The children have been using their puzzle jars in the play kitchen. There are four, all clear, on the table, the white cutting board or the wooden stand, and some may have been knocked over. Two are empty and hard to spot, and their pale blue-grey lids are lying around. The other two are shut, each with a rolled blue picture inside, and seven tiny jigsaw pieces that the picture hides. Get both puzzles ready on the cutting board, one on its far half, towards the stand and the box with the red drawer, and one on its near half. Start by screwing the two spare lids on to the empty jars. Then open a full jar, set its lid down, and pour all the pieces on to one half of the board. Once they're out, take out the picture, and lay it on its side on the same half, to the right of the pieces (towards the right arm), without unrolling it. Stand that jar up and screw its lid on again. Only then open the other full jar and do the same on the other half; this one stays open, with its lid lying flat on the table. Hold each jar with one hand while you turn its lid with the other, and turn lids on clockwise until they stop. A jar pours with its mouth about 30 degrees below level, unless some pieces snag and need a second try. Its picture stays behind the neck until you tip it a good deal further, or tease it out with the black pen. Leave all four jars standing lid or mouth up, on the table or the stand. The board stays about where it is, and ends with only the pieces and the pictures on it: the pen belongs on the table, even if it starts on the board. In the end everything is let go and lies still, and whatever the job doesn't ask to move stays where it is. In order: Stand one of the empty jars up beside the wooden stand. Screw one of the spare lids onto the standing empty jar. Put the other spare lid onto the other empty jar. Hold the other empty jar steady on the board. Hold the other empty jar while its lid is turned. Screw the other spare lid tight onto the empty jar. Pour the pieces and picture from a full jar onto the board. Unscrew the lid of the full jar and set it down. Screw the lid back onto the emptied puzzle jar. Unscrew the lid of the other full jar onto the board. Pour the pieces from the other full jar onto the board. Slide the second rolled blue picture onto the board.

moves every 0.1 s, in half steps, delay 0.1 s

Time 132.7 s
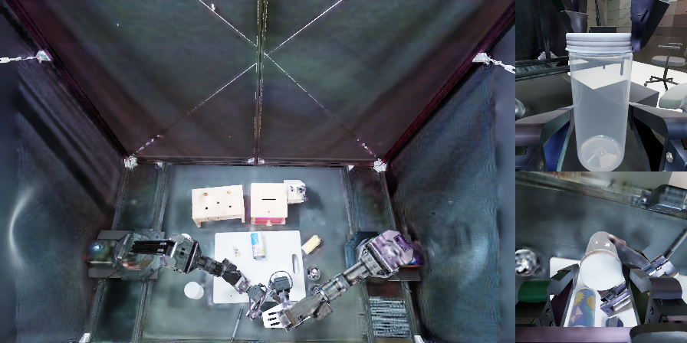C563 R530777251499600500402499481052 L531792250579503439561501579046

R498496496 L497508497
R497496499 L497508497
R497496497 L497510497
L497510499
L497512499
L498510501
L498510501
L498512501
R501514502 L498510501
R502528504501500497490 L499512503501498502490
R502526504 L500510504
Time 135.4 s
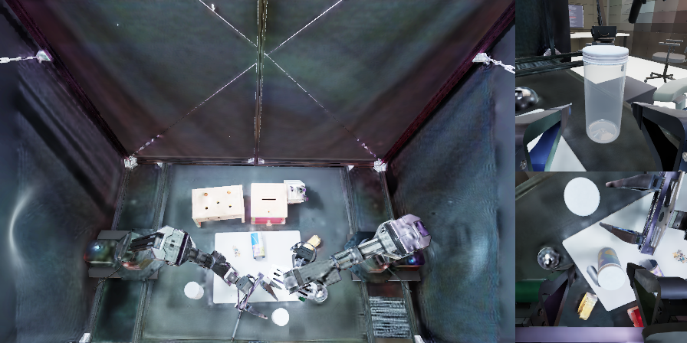C563 R531760276496600498413497550062 L520789258580507440560502580062

R511572569503544490500 L480450562504448526500
R509572539503520490500 L495442558504434526500
R506566526503510490500 L502440547503430523500
R506548519503506490500 L505460543502428514500
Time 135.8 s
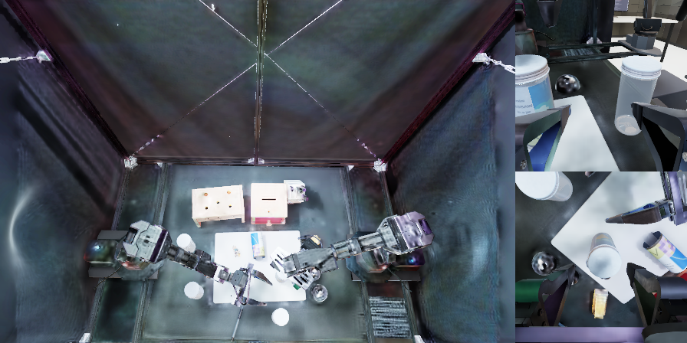C563 R532767285496600499427498569062 L518782270593521470530504595062

R505532517501504493500 L507478545500426506500
R505528517501504493500 L518482544502426488500
R505526517501504493500 L526478543505428474500
R507528517503504492500 L524486538505444470500
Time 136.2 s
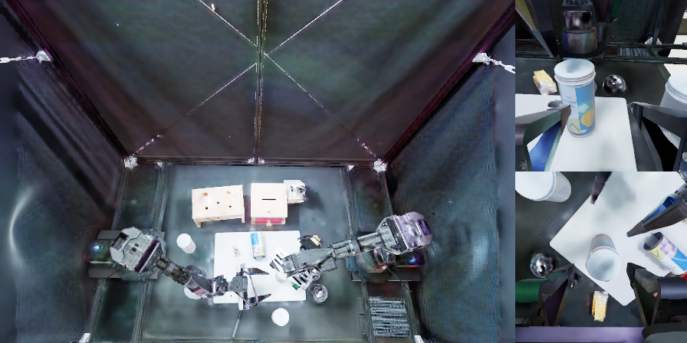C563 R531768285495600498428498569062 L519778279597522513487500599062

R507528517503504492500 L522486528506460472500
R508528519503504492500 L517486515504478479500
R507528517503504492500 L511484500501490487500
R506524515501504493500 L508486493499496492500
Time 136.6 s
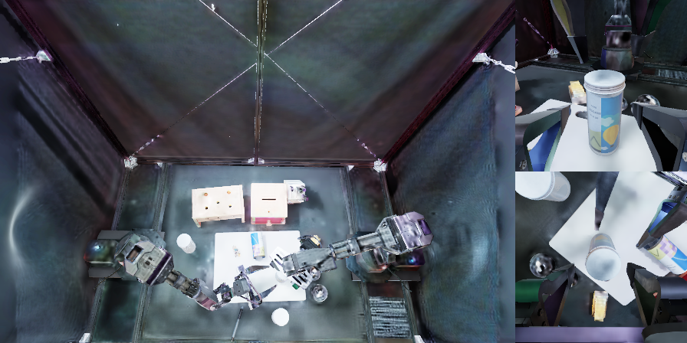C563 R531769286496600499428498569062 L522778285593509537463500593062

R504516509 L506488487500500494500
R502510504 L507488484
R500504500 L507488484
L507490484
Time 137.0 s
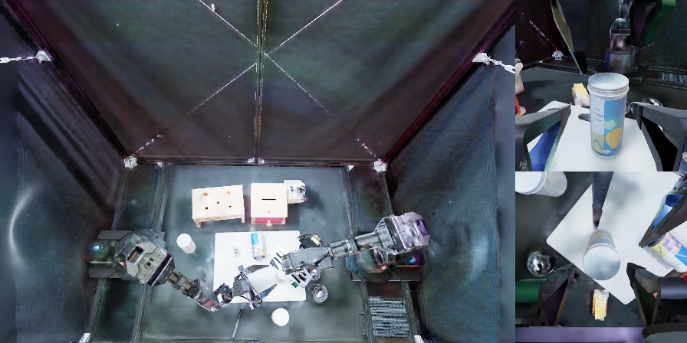C563 R532771287498600499429499570062 L522777286592508539461501592062

L507490484
L506492487
L503494492
L501496497
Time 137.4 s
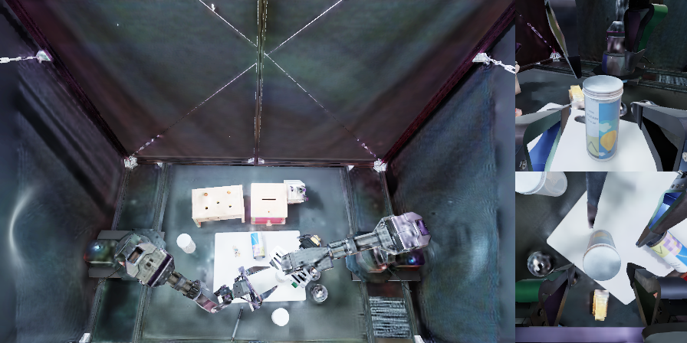C563 R532771287499600499429500570062 L522776284592506538462501593062

hold
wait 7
R503516503501500497500 L514512503
R504532505 L531524507
R504536505 L547544515
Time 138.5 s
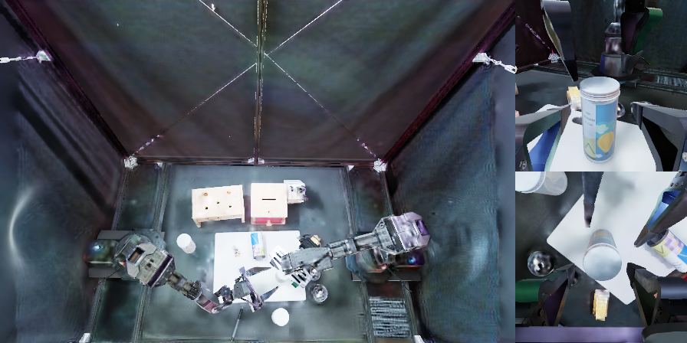C563 R532773287500600499429500570062 L524777283593506537463501593062

R502530504 L558554531
R501522502 L555556536
R500520500 L552550533
R498510501 L536538524
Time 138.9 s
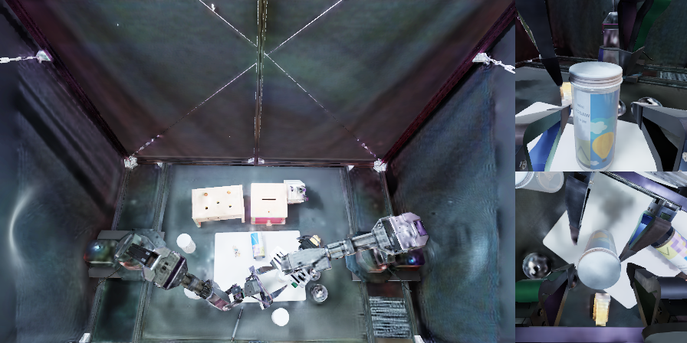C563 R533777288500600499429500571062 L533785286593506537463501593062

R496500500 L524524516
L511512511
R496496500 L505502511
R496496500499498503460 L503500512
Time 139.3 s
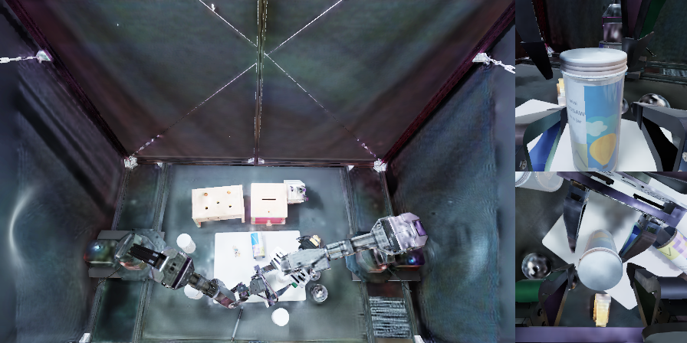C563 R533778288501600500429501571062 L536788287593506536464501593062

R496496500499498503460 L503498512
R496496500499498503460 L501498513500500500460
R495496498501498502460 L501498513500500500460
R494496502502498504460 L500498506500500500460
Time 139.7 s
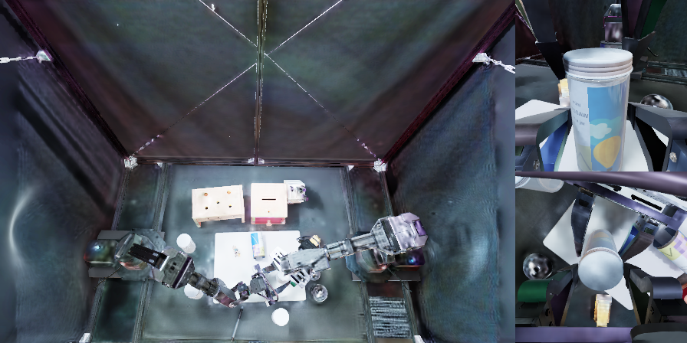C563 R533778287501600499429501571052 L536788288593506537463501593047

R496496500 L499500503500500500460
R496496500 L500498500500500500460
R496496500 L500498500500502500460
R496496500
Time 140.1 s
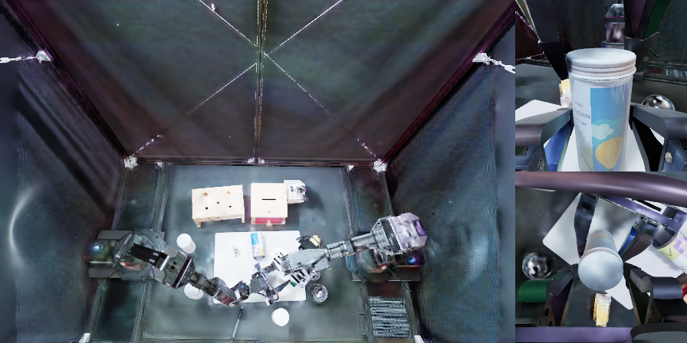C563 R533778288501600499429501570052 L537788289593506537463501593045

R496496500
R496496502501498502490
R498496501500494500490
R498494501501466502490
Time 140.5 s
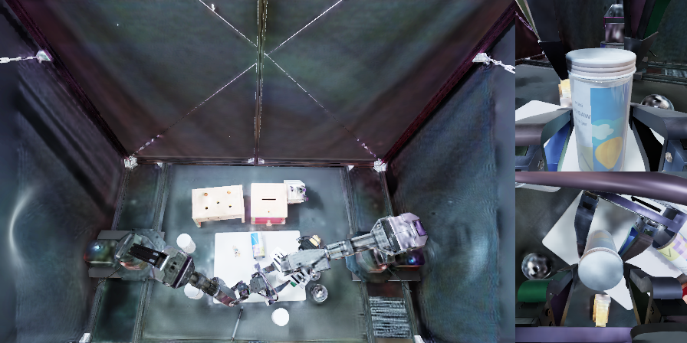C563 R533778287500600500428500570052 L536788288593505536463501593045

R496494502501442502490
R496492500501420502490
R494492500501408502490
R496494500501404502490
